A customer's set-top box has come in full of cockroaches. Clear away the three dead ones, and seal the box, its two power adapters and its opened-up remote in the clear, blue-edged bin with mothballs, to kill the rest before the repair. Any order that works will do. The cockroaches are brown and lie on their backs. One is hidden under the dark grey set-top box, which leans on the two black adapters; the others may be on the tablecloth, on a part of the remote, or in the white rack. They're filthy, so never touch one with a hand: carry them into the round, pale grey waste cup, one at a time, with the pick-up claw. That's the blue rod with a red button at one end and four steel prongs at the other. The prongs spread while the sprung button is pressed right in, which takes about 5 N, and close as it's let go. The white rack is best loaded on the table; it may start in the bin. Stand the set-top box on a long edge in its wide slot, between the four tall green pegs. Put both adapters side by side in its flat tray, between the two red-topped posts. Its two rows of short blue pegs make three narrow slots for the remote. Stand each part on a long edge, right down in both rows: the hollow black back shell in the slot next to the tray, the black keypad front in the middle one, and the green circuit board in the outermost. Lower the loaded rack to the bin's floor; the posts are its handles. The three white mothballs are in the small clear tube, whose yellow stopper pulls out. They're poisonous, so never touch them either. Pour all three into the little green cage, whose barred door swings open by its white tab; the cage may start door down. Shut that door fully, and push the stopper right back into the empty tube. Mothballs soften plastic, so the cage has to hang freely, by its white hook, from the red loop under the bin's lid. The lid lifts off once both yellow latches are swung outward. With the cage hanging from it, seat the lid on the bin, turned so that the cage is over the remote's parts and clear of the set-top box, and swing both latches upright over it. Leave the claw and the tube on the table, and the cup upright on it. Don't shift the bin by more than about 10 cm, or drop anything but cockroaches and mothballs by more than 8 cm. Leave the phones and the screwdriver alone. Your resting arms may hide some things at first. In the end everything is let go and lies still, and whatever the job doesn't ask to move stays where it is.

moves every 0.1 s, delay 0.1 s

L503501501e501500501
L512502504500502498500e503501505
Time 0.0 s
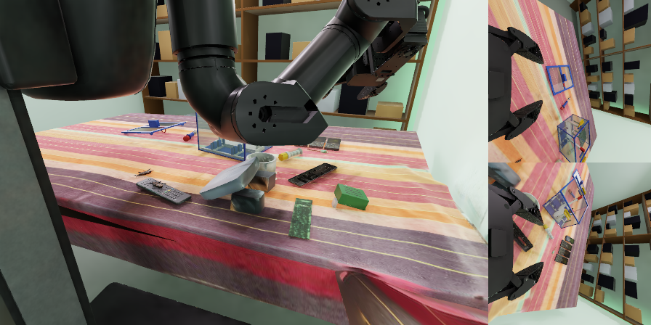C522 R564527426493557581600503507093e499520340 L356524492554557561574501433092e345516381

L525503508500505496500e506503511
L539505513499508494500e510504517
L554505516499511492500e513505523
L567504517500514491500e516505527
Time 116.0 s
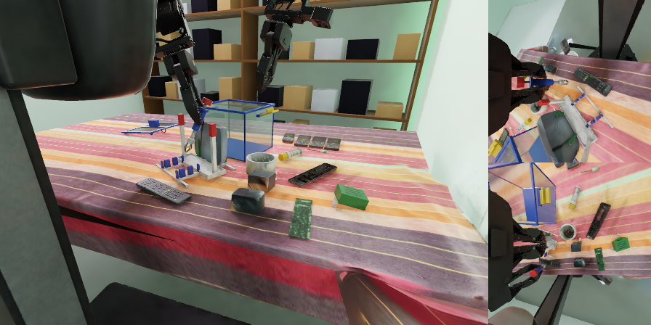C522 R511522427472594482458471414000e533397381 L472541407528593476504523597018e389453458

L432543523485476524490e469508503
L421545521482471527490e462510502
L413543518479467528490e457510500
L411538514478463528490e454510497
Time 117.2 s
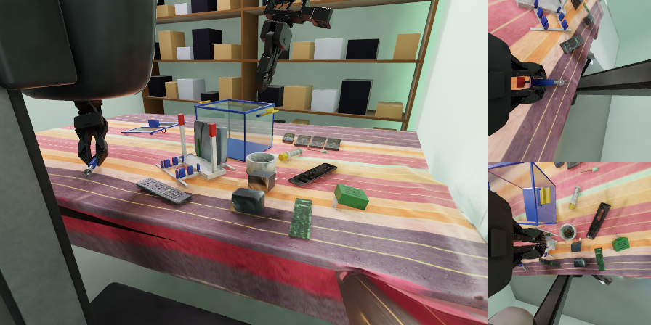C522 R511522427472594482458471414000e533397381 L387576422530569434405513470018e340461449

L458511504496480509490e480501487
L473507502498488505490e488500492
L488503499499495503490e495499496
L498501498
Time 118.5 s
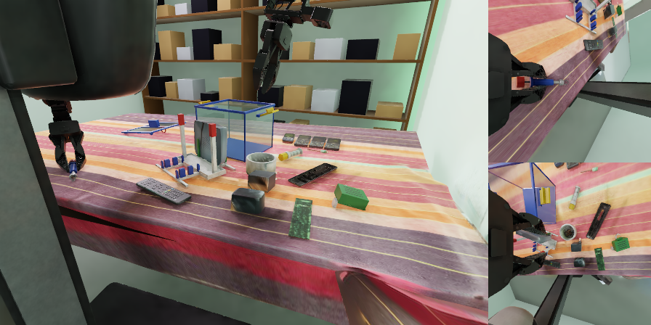C522 R511522427472594482458471414050e533397381 L372581423538569439415500447018e333462445

L501501500500500500521
L501500500500500500509
hold
hold
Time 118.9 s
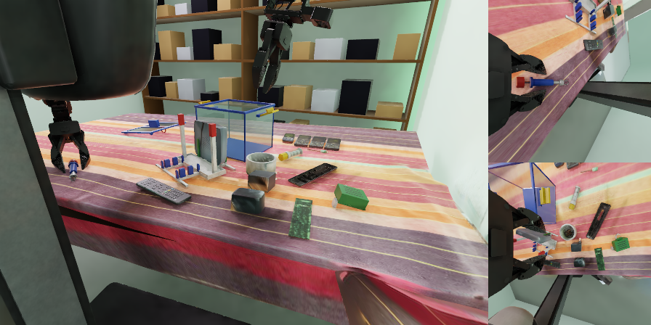C522 R511522427472594482458471414058e533397381 L372581423539569439415500447040e333462445

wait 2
L500494502
L499489503
L498487505
L497488504
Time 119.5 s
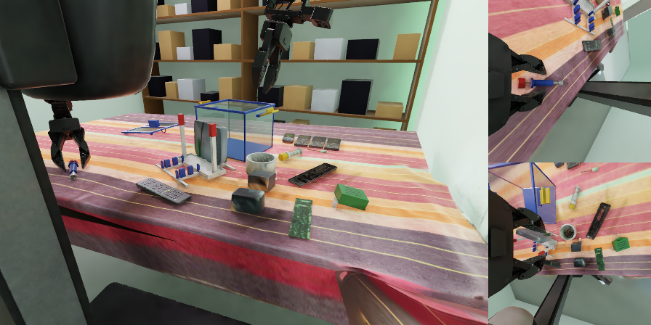C522 R511522427472594482458471414058e533397381 L372578424538569439415500447040e332461444

L498489503
L498490502
L498490502
L498492502
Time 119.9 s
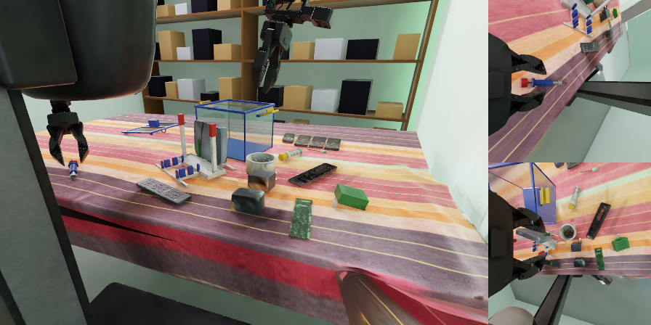C522 R511522427472594482458471414058e533397381 L371574425538569439415500447040e330457444

L499493502
L499494501
L499494501
L498494501
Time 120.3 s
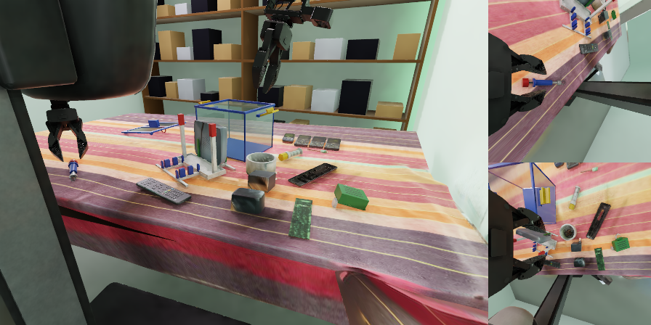C522 R511522427472594482458471414058e533397381 L371572426538569439415500447040e329455443

L499495501
L499495501
L499495501
L499495501
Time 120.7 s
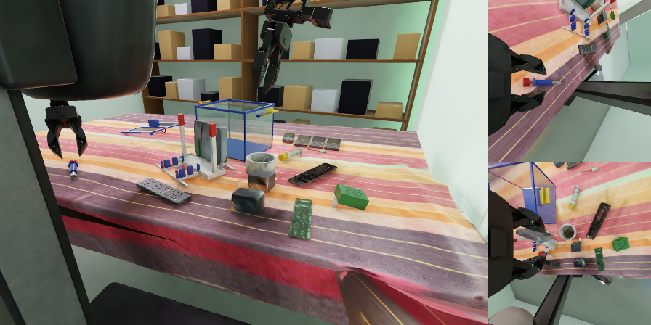C522 R511522427472594482458471414058e533397381 L370570427538569439415500447040e328454443

L499496501
L499496501
L499496500
L499495500
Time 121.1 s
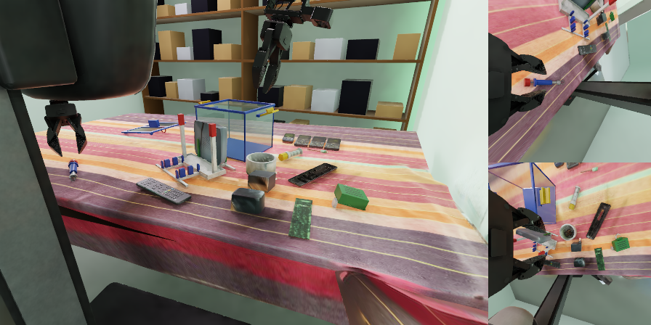C522 R511522427472594482458471414058e533397381 L370568427538569439415500447040e327452442

L499495501
L499495501
L499497500
hold
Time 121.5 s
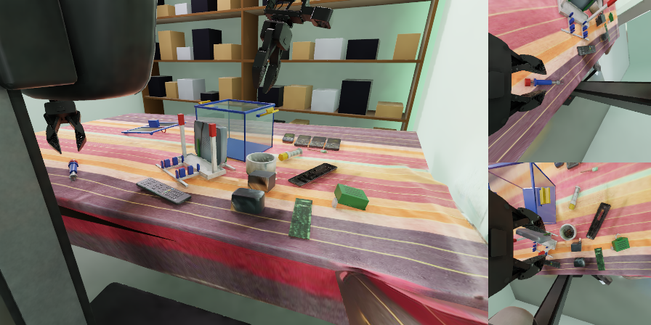C522 R511522427472594482458471414058e533397381 L370566428538569439415500447040e327451442

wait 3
R500503499e502502500
R499513496501501499500e504506502
R498525492501501497500e507511505
R497535485501500496500e510517508
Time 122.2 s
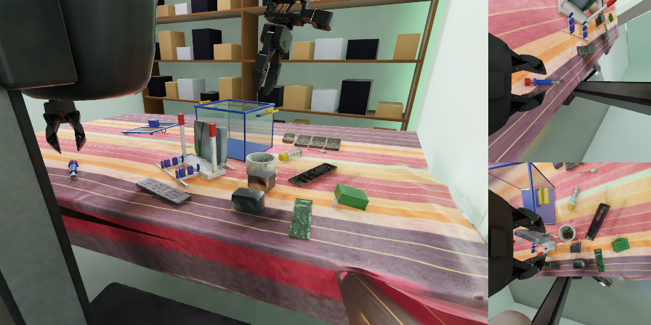C522 R512526426473595483456473414058e534399382 L369566428538569439415500447040e326451441

R496542482502500495500e513522509
R496546477502499494500e514526510
R494546473502498493500e515529510
R493544471503498493500e515531509
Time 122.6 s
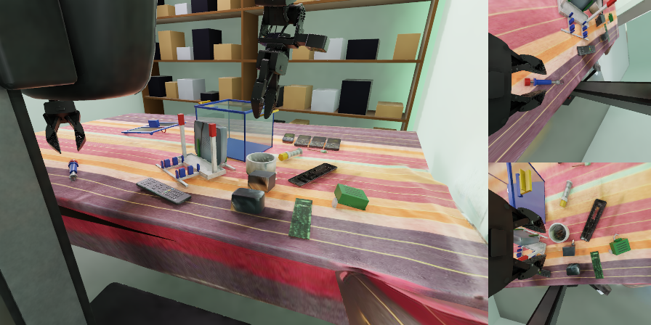C522 R512542420483598487454481413058e539407385 L369566428538569439415500447040e326451441

R492540471504497493500e515532507
R493534472504495494500e513531505
R492528475504495495500e512529503
R493522479505496495500e510526501
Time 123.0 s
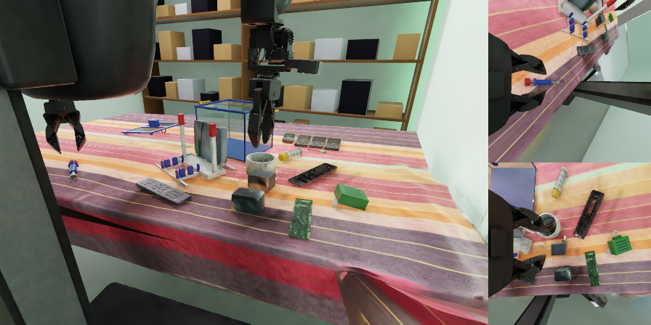C522 R511557410495600494456492410058e544418387 L369566428538569439415500447040e326451441

R493516482504496497500e508522500
R493511486503497498500e506516499
R496506493502498499500e504511499
R496502496e502505499
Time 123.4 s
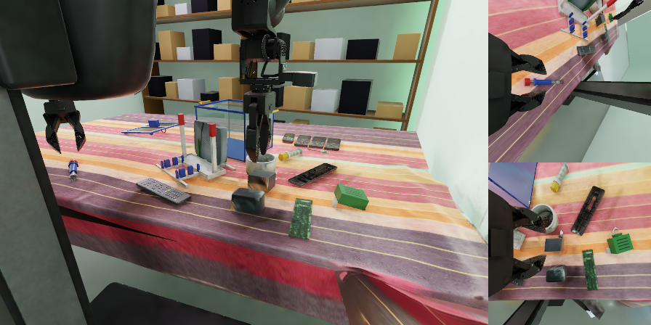C522 R510563404501600500461500408058e547426388 L369566428538569439415500447040e326451441

hold
hold
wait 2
R499507500
R499513500
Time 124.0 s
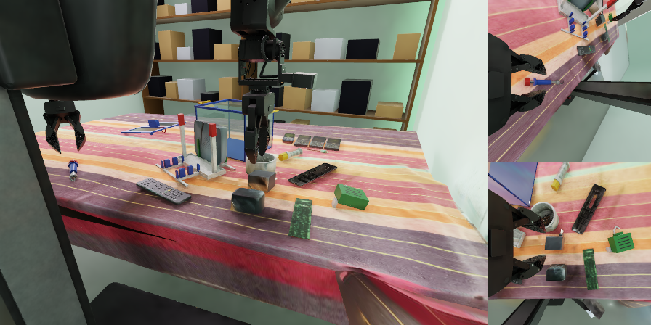C522 R509563403500600500461500408058e547427388 L369566428538569439415500447040e326451441

R499515500
R499515500
R499514500
R499514500
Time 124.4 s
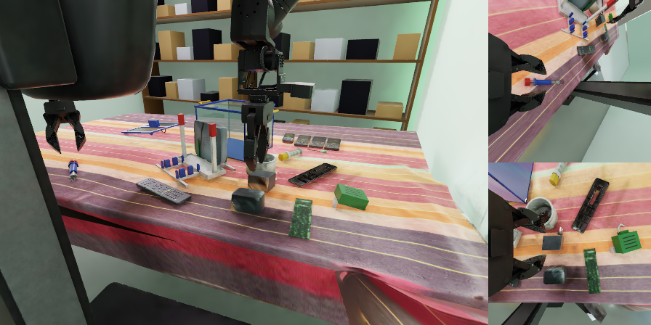C522 R509569403500600500461500408058e547432390 L369566428538569439415500447040e326451441

R500513501
R500513501
R500508501
R500506501
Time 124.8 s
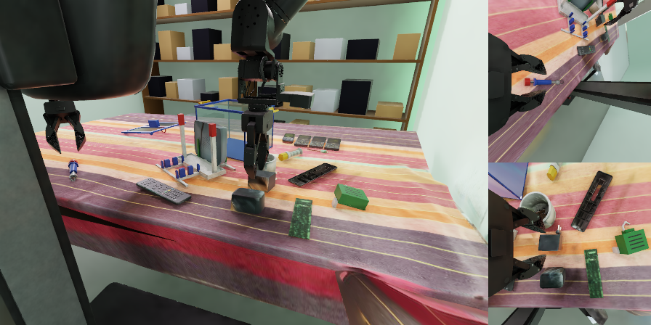C522 R509574403500600499461500408058e546435392 L369566428538569439415500447040e326451441

R500507502
R500505501501500500460
R499502501500500500460
R499500500500500500460
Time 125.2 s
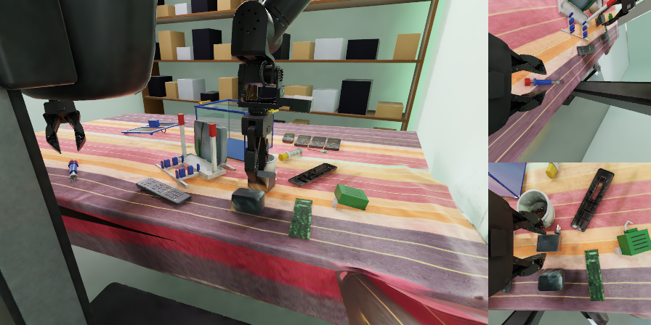C522 R509576403500600500461500408049e546437393 L369566428538569439415500447040e326451441

R499500500500500500460
R500500500500500500460
R500501500500500500460
R500495500
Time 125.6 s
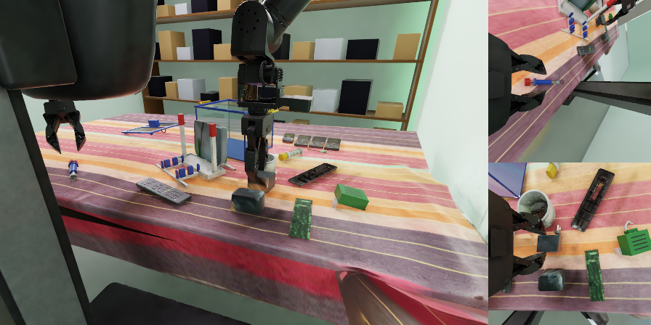C522 R509576403500600500461500408047e546436393 L369566428538569439415500447040e326451441

R500488500
R500484500
R501484501
R501485500
